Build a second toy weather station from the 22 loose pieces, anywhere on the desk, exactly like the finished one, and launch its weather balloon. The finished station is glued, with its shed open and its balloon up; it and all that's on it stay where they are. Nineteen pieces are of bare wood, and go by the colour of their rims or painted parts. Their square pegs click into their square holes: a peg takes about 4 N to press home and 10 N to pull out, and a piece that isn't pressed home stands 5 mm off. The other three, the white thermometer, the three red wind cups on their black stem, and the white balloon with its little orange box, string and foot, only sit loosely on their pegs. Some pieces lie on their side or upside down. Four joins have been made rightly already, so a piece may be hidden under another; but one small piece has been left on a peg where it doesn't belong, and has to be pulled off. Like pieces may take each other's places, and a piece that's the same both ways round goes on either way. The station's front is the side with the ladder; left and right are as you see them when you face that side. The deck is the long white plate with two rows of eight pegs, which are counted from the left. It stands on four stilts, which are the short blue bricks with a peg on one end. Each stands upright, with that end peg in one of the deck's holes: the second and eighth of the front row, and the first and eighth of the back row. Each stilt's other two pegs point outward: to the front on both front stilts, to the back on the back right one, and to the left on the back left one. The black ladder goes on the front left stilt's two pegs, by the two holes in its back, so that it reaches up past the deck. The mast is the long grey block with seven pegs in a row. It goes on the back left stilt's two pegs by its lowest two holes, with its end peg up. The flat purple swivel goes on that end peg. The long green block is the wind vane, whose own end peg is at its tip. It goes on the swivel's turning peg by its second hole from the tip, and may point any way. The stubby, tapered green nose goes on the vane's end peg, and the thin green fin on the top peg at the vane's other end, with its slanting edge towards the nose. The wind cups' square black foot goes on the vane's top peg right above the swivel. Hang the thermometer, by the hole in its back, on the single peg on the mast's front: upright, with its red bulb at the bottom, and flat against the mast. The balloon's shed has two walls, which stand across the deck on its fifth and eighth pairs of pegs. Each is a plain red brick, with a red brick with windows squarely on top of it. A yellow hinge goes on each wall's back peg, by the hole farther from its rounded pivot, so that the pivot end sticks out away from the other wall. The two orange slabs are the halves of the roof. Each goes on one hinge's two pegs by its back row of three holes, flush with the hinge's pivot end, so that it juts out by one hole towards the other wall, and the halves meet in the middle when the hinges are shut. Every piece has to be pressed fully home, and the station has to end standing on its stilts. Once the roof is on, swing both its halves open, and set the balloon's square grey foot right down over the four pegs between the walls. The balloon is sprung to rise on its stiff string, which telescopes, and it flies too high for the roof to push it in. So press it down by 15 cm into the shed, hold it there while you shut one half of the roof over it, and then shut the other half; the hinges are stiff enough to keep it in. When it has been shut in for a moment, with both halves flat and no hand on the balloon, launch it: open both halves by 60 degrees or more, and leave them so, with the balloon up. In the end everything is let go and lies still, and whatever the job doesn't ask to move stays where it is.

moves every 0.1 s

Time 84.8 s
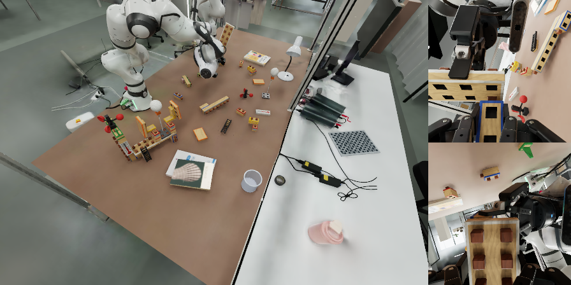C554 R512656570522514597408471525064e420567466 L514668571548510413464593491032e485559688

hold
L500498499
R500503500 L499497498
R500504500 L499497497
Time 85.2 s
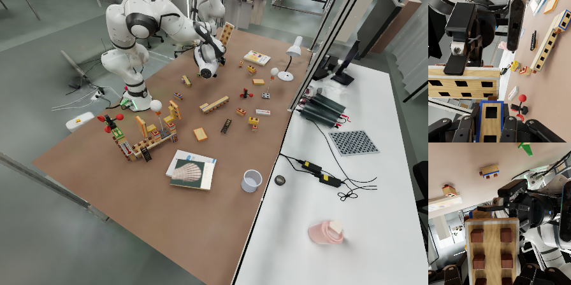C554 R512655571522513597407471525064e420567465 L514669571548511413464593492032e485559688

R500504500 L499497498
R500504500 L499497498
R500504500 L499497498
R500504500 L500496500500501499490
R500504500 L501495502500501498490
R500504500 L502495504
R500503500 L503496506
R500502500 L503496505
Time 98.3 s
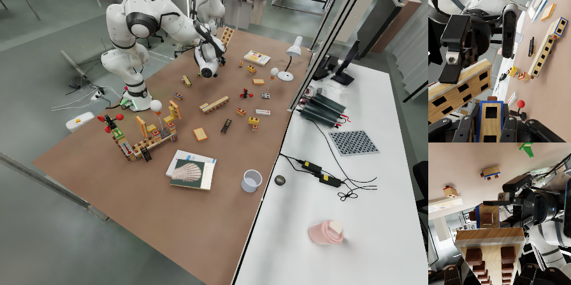C554 R513656570522514597407472525064e420567466 L511671571545509411464593491032e484560687

L505521518500491521490
L508522517500489528490
L510524517501486533490
L511523517500483536490
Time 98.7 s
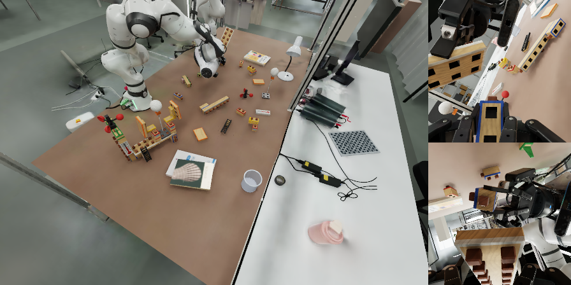C554 R513656570522514597407472525064e420567466 L512678575548520415444582487032e484560687

L512520516500480537490
L511519515499479537490
L509519515498477536490
L508519515498476535490
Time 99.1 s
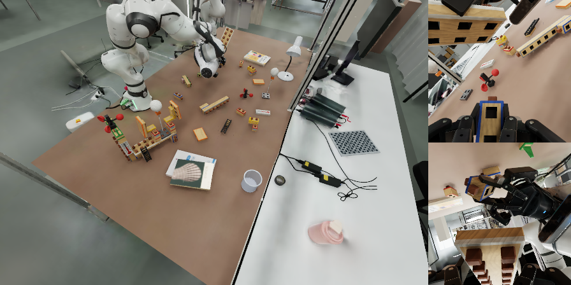C554 R513656570522514597407472525064e420567466 L516684579555536425424558473032e486559687

L507520516497474534490
L506521515496473533490
L506521515495472531490
L506522515495471530490
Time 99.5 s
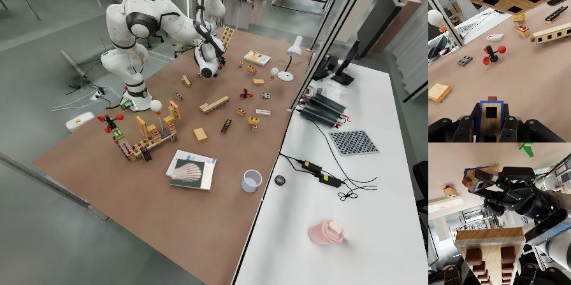C554 R513656570522514597407472525064e420567466 L518690583560550438420533450032e488559687

L505524514495469528490
L505526513495468527490
L504527511494468524490
L503529510494469522490
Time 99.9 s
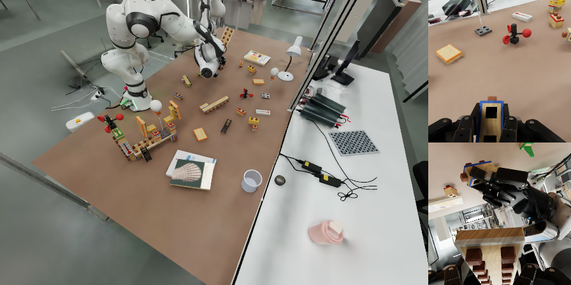C554 R513655570522514597407472525064e420567466 L521694588563562453434512426032e489560686

L502532508495472518490e506512478
L500535507495475515490e505514475
L498538503497482511490
L498541502498488508490
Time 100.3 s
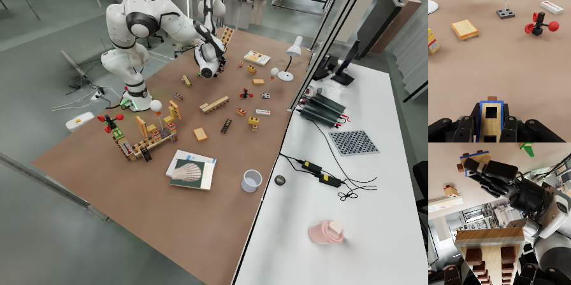C554 R513655570522514597407472525064e420567466 L523702590565567464450501413032e490563681

L496534500499492505490
L495528499499494505490
L494520497499496504490
L494514497499497504490
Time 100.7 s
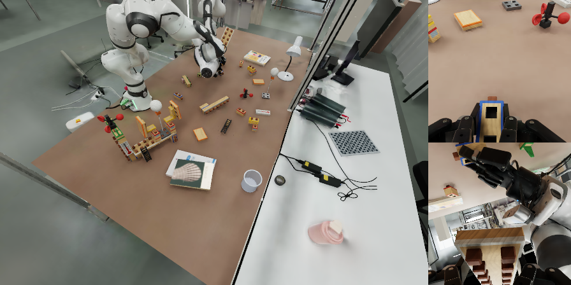C554 R513655570522514597407472525064e420567466 L523708590565568466453501412032e489566676

L495510498499497504490
L495508498499498504490
L495508499499498504490
L495508499499498504490
L495508499499498504490
L495508499499498504490
L495508499500498504490
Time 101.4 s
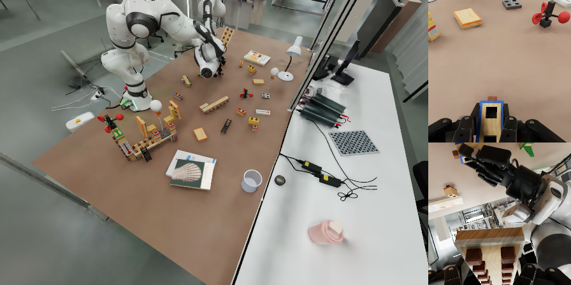C554 R513655570522514597407472525064e420567466 L523709590565568466454499411032e489566675

L496507499500498503490
L498506499
L498505500
L498504500
